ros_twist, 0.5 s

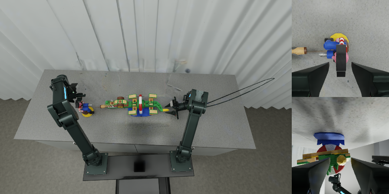R 341 -208 88, 1 91 -42, -100 0 -1, 44. L 383 431 193, 0 -1 -100, 0 100 -1, 47. Camera -93 -45 1137, 46 -1 -89, -3 -100 -1

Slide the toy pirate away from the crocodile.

right_twist: {linear: {x: 0.000, y: -0.069, z: 0.034}, angular: {x: -0.01, y: 0.02, z: -0.02}}
right_gripper: {position: 0.044}
left_twist: {linear: {x: 0.001, y: 0.000, z: 0.080}, angular: {x: 0.00, y: 0.00, z: 0.00}}
left_gripper: {position: 0.048}
